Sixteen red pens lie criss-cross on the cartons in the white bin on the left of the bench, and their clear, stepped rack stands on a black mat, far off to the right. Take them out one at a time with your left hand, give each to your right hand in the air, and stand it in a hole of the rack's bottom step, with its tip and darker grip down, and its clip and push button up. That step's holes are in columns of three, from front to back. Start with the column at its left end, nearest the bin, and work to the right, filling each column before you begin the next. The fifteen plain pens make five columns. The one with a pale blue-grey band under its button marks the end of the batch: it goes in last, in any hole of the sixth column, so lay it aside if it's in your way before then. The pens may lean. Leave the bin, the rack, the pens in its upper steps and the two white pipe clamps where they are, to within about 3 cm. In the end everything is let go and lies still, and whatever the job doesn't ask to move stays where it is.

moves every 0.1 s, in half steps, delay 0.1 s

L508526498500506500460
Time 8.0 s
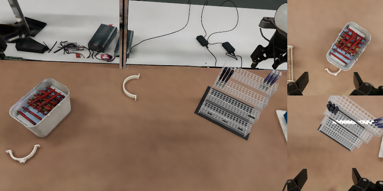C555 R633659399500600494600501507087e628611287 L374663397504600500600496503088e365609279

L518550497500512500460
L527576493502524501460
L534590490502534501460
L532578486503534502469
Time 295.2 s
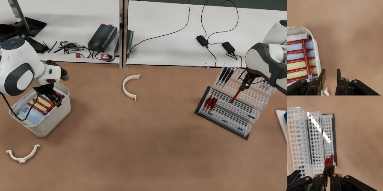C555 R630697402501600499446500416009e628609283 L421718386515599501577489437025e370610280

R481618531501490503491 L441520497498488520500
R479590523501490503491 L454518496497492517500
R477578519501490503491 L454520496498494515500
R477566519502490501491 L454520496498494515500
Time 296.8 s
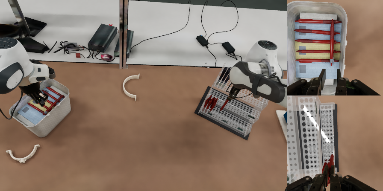C555 R628723406501600498448499415009e628614293 L402721388503600500588497452025e368610281

R484526511503494502491 L491512495500508507500
R484524511 L491512495500508507500
R484524511 L491512495500508507500
R486522508 L496512495501508505500
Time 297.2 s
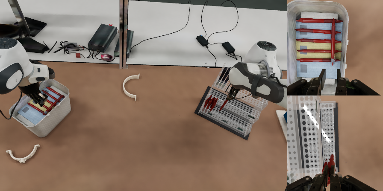C555 R627724406500600499448500415009e628614294 L401722388502600500587498451025e368610281

R491516507 L500508496501506503500
R498508503 L503504499
L503502502
R503496502 L501500505
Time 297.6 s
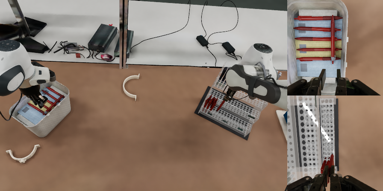C555 R625727407500600500449500414009e628615295 L401723387500600499586500449025e368610281

R503494502 L500500504
R502494501
R500494500
R499494502
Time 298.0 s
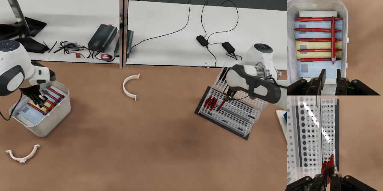C555 R626727407500600500450500413009e628615295 L401723387500600500586500448025e368610281

R497494501
R497494501
R498496499
hold
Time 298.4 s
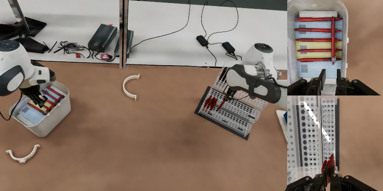C555 R625726408500600500450500413009e628615295 L401723387500600500586500448025e368610281

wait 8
R497500498 L513514524498500496500
R495504501 L527526549496500495500
R493504503 L530530555497500493500
R491508504 L538548569493500491500
R489510507 L539558570493498491500
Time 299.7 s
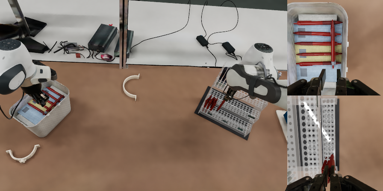C555 R625726408500600500450500413009e628615295 L403725391503600499585498448025e367612286

R489510507 L536556564492498493500
R488514509 L529558552494498494500
R488514509 L522554541
R488516512 L516548531
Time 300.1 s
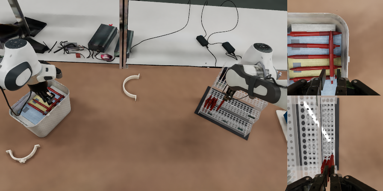C555 R624726408500600500451500413009e628615295 L407733397507600497585492447025e365617295

R488518512 L512542523
R488518512 L509536520
R489520514 L507530516
R489520514 L505526515
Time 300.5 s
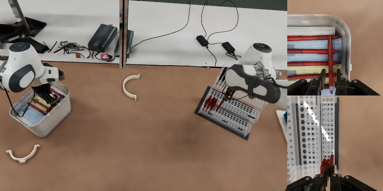C555 R624726408500600500451500413009e628615295 L408738398508600496584491447025e365619298

R489522514 L503526514
R488522516 L503528514
R487522518 L503530514
R488522516 L504524512
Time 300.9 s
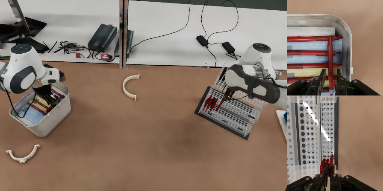C555 R624727407500600500451499413009e628615296 L408740399508600496584491447025e365620300

R490520517 L503520511
R490518517 L503514511
R491518518 L503510511500496504500
R491518518 L503510511500496504500
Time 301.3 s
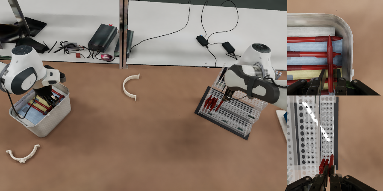C555 R623727407500600499451499413009e628615296 L408742399508600496584491447025e365621301

R491516518 L503510511
R495514516 L503510511
R501508510 L503508511
R504502505 L500504507
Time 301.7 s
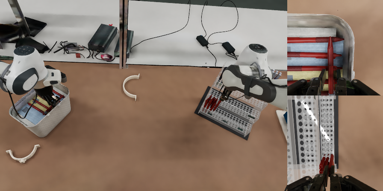C555 R621730410499600499450499413009e628616298 L409743399506600496585493448025e366621302

R506496501
R504494498
R502494497 L498498496
R501496494 L499498495
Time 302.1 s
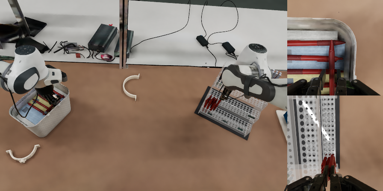C555 R622730410499600500450500414009e628617299 L409743401506600497586493449025e366622303

R501496494 L499498495
R501496494 L499498495
R501496494 L499498495
R501496494 L499498495
R501496494 L500498496
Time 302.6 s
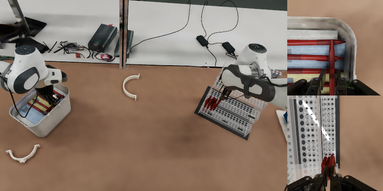C555 R622730410499600500450500414009e628617299 L409743400506600496586493449025e366622303

R501496494
R504496493 L499498497500500500475
R504496493 L499498497500500500475
R502500492 L499498497500500500476
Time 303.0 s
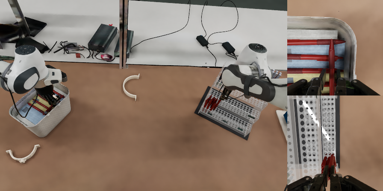C555 R622729411499600500450500414009e628617299 L409743400506600496586493449009e366622303

R502502492 L501500498500500500491
R500512496 L501498498500500500492
R501520498 L501498498500500500492
R500530500
R501538503
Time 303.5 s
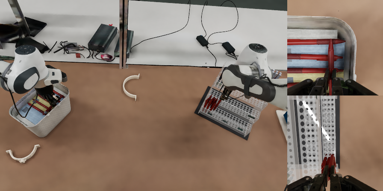C555 R622730410500600500450499414009e628617299 L409743400506600496586493449009e366622303

R500540504
R500542507
R500542507
R500540507
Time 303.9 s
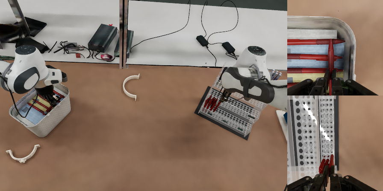C555 R622732409500600499450499414009e628617299 L409743400506600496586493449009e366622303

R499540506
R499540506
R499534506
R499530506
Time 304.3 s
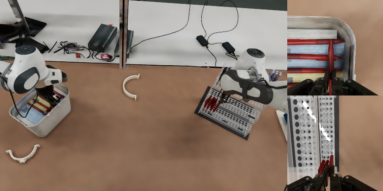C555 R622735409500600500450500414009e628617300 L409743400506600496586493449009e366622303

R499526506
R499524506
R499524506
R499522506
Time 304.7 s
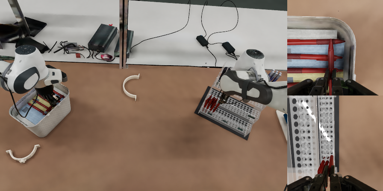C555 R622736409500600500450500413009e628618300 L409743400506600496586493449009e366622302

R499516506
R499506506
R500498504
R500492504
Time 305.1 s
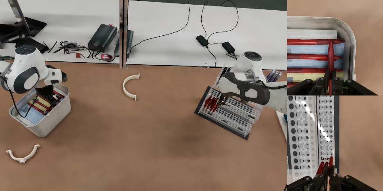C555 R622739409500600499450499413009e628618302 L409743400506600496586493449009e366622302

R500492504
R500492504
R501492503
R502494501
R501496498
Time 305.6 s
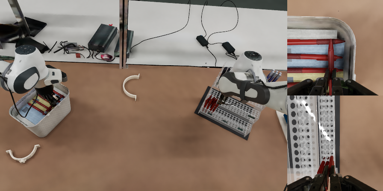C555 R622739410500600500450500413009e628618302 L409743400506600496586493449009e366622302

R501496498
R501496498
R501496498
R501496498498500499535 L498472499
R501496498498500499535 L497440501
R501496498498500499535 L499424502
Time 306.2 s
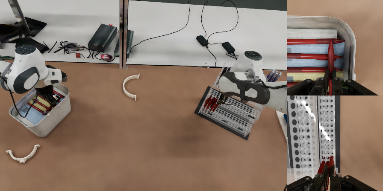C555 R622738410500600500450500414014e628618302 L408742400505600496586493449009e366622302

R500500496497500501523 L510408499
R499502495499500502511 L524402496
R499502497 L535404493
R498496496 L559426484500500493492
